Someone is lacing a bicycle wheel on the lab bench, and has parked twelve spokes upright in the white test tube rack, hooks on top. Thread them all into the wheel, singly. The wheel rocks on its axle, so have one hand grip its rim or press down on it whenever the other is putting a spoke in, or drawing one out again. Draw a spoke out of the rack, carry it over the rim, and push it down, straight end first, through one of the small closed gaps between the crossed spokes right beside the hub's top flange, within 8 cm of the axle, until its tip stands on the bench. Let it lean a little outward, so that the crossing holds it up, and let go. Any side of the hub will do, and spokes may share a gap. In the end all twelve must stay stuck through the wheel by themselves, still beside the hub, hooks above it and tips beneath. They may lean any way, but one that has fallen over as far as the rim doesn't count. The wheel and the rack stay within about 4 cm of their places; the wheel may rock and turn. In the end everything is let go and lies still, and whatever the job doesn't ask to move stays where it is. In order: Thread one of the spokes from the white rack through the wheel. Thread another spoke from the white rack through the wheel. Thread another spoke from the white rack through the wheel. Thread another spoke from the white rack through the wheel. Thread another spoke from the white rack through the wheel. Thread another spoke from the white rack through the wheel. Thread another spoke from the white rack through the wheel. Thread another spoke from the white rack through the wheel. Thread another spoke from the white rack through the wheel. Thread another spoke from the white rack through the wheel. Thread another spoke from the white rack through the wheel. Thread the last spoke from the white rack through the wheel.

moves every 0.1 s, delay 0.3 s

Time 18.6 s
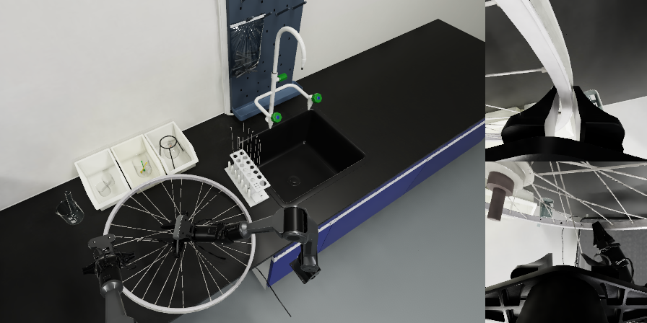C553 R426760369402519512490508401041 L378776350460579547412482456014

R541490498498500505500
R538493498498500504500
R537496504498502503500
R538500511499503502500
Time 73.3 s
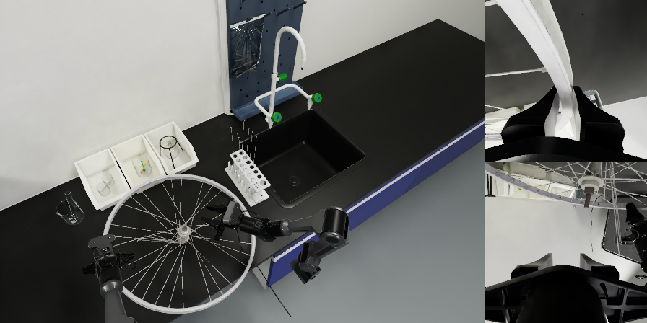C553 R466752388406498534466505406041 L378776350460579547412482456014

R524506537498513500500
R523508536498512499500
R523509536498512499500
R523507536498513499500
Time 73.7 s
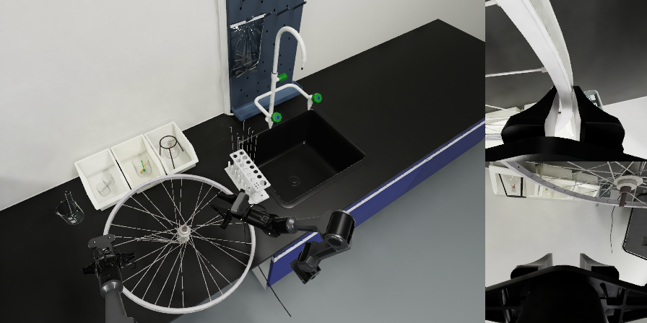C553 R474752399411497546454504411041 L378776350460579547412482456014

R522507535499512499500
R523507536499513499500
R524507537499513499500
R522508536498513498500
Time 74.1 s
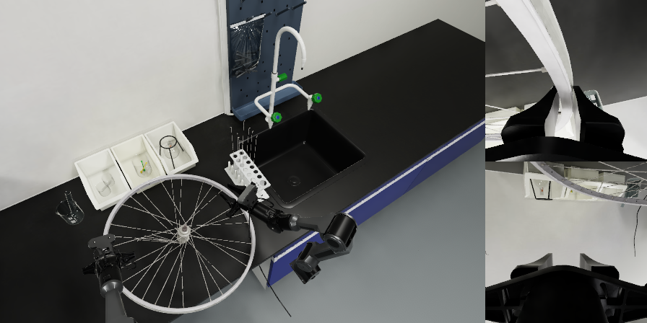C553 R482752411419497559441502419041 L378776350460579547412482456014

R522509537498513498500
R521509539498512498500
R521509540497512498500
R520507541498512499500
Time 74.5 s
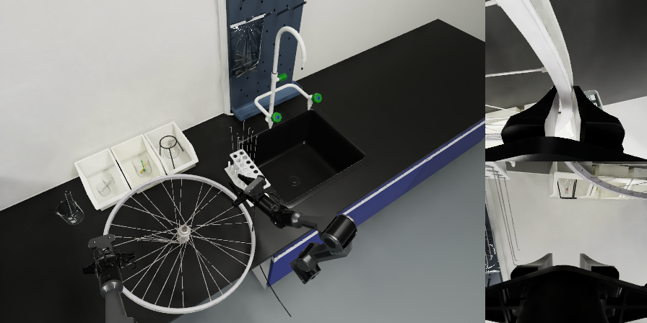C553 R491752422429496570430501429041 L378776350460579547412482456014

R517507541498511499500
R516508540498510499500
R511506541498509499500
R506505539498507499500
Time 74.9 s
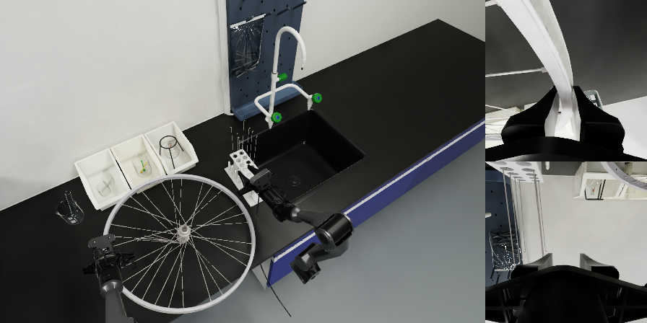C553 R500752435440497580420500440041 L378776350460579547412482456014

R502505530499505499500
R496506525499503499500
R492507522
R491505521
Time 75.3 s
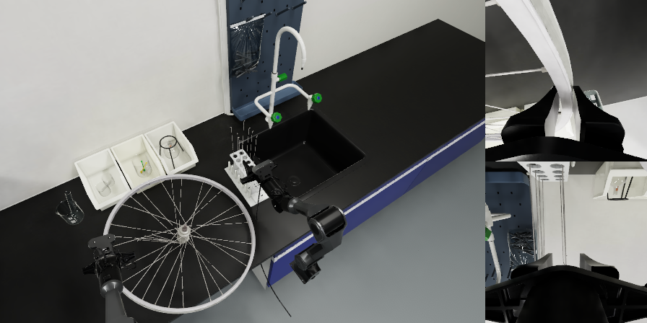C553 R504752447449498586414499449041 L378776350460579547412482456014

R492504516
R493504513
R493505511
R493505511
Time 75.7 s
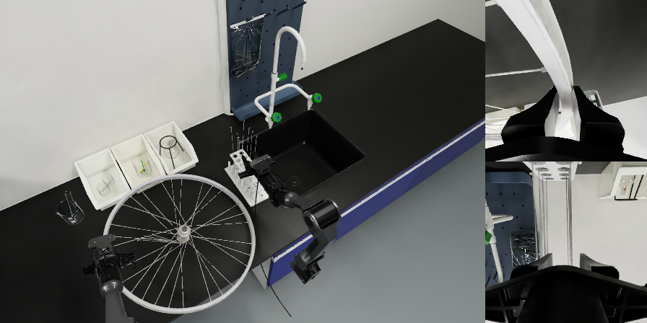C553 R503753453450498587413499450041 L378776350460579547412482456014

R493505511
R492505511
R493505511
R494505508
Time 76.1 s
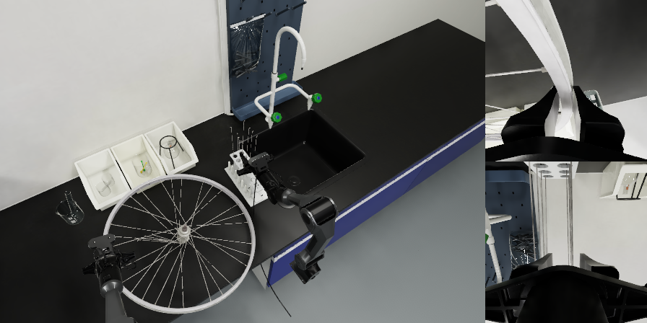C553 R501753456451498587413499450041 L378776350460579547412482456014

R496505505
R497505503
R497505503
R497505503
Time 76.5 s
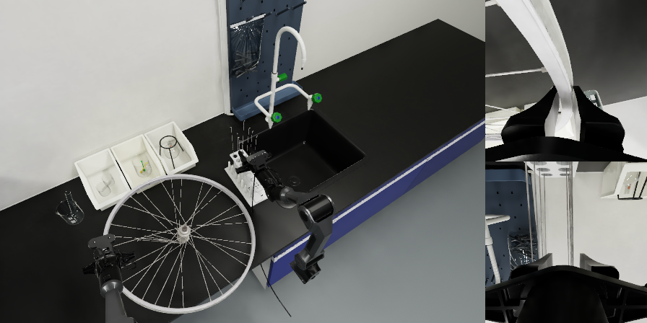C553 R500753458451498587413499450041 L378776350460579547412482456014

R497505503
R498504502
R498502501
hold
hold
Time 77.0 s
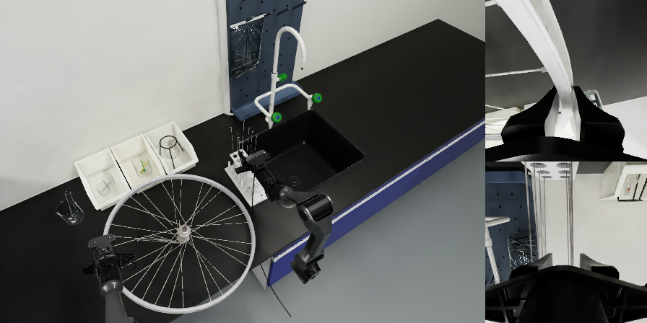C553 R499754459450499587413499450041 L378776350460579547412482456014

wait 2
R500500500500500500495
R500500500500500500495
R500500500500500500490
R500500500500500500490
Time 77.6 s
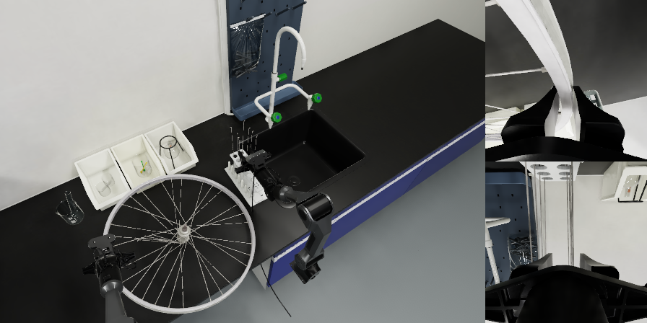C553 R499754459451499587413499451040 L378776350460579547412482456014

R500500500500500500490
R500500500500500500490
R500499500500500500490
R500500500500500500490
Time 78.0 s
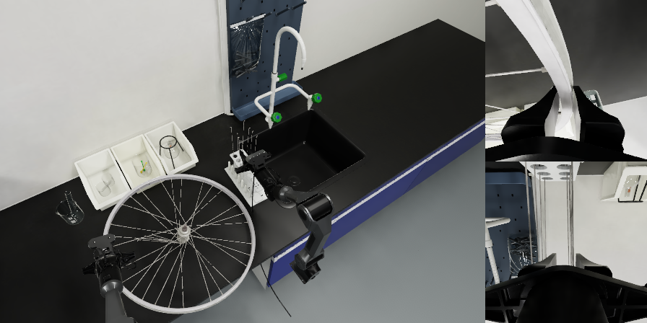C553 R499754459451499587413499451027 L378776350460579547412482456014

R500500500500500500491
R500500500500500500493
R500500500500500500495
R500500500500500500495
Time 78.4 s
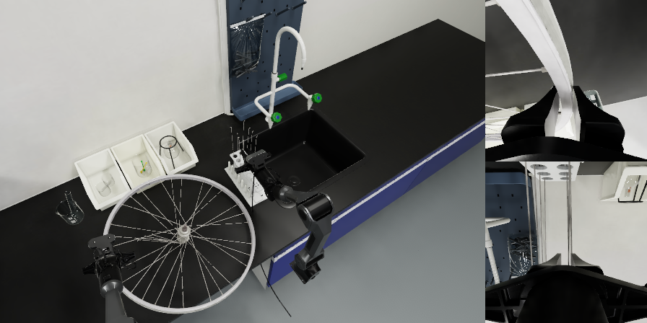C553 R499754459451499587413499451012 L378776350460579547412482456014

hold
hold
hold
hold
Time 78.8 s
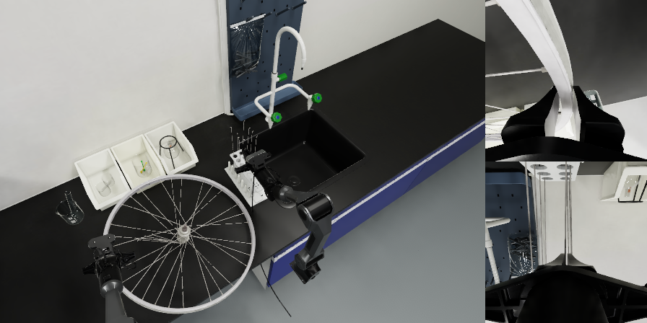C553 R499754459451499587413499451003 L378776350460579547412482456014

R502486499500500500505
R503473499
R503453498
R503438497
R503435497
R503438496
